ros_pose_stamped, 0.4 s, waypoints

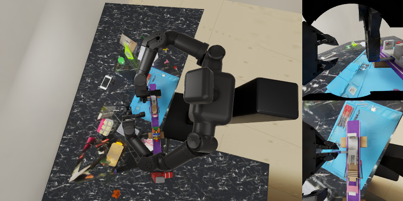R 346 -4 69, 0 0 -100, -28 96 0, 12. L 490 2 90, 35 -87 -34, -1 36 -93, 54. Camera 245 211 1259, 4 -19 -98, -98 -21 0
right_pose: {position: {x: 0.3464, y: -0.0044, z: 0.0692}, orientation: {x: 0.140, y: -0.990, z: -0.001, w: 0.001}}
right_gripper: {position: 0.0121}
left_pose: {position: {x: 0.4900, y: 0.0023, z: 0.0898}, orientation: {x: -0.104, y: 0.813, z: -0.554, w: 0.147}}
left_gripper: {position: 0.0539}

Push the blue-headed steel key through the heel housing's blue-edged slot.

right_pose: {position: {x: 0.3360, y: -0.0080, z: 0.0691}, orientation: {x: 0.141, y: -0.990, z: 0.000, w: 0.002}}
right_gripper: {position: 0.0048}
left_pose: {position: {x: 0.4900, y: 0.0023, z: 0.0895}, orientation: {x: -0.105, y: 0.813, z: -0.554, w: 0.147}}
left_gripper: {position: 0.0538}
